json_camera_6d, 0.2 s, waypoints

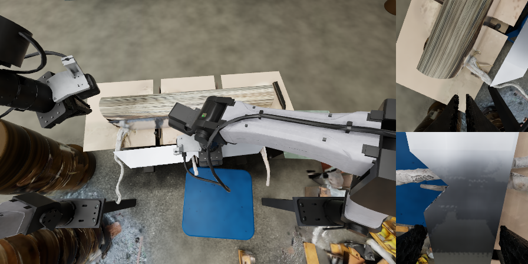R 35 60 539, 3 34 94, -9 -93 34, 76. L -285 -57 407, 21 10 97, 49 85 -19, 11. Camera 1065, 0 -35 -94
{"right": {"position": [0.035, 0.060, 0.539], "rotation": [-0.996, 0.094, 0.001, -0.088, -0.935, 0.344], "gripper": 0.076}, "left": {"position": [-0.285, -0.057, 0.407], "rotation": [0.843, -0.521, -0.132, 0.494, 0.848, -0.193], "gripper": 0.011}}

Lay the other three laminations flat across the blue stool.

{"right": {"position": [0.034, 0.061, 0.541], "rotation": [-0.995, 0.098, -0.011, -0.096, -0.936, 0.338], "gripper": 0.076}, "left": {"position": [-0.285, -0.057, 0.407], "rotation": [0.843, -0.521, -0.133, 0.493, 0.848, -0.193], "gripper": 0.010}}
